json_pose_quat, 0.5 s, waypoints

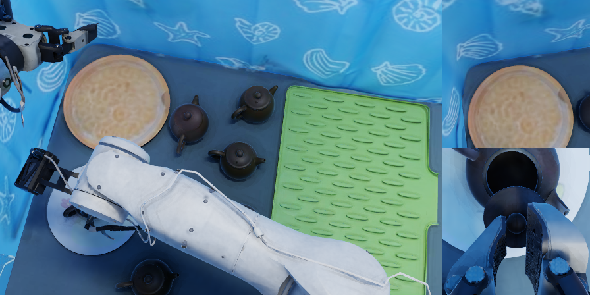R 346 236 92, 6 37 -93, 98 -17 0, 12. L 547 285 335, 85 -15 -50, -15 -99 5, 120. Camera 214 -18 920, 29 5 -95, 17 -98 0
{"right": {"position": [0.346, 0.236, 0.092], "rotation": [0.124, -0.752, -0.631, -0.146], "gripper": 0.012}, "left": {"position": [0.547, 0.285, 0.335], "rotation": [0.059, 0.865, -0.053, 0.495], "gripper": 0.120}}

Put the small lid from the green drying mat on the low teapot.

{"right": {"position": [0.344, 0.244, 0.086], "rotation": [0.124, -0.752, -0.631, -0.145], "gripper": 0.005}}
